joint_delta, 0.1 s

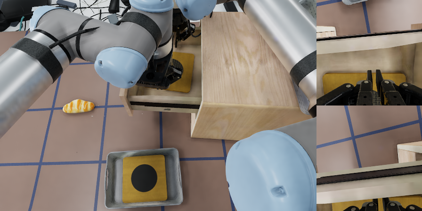R joints 105 -56 58 -93 -91 27, 678 -65 244, 0 0 -100, -19 -98 0, 10. L joints -115 -107 -82 -81 90 166, 497 -10 262, 0 0 -100, 19 98 0, 10. Camera 175 -26 807, 42 4 -91, -2 -100 -5

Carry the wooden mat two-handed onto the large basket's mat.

R499500500500500500501 L499497493509500500501
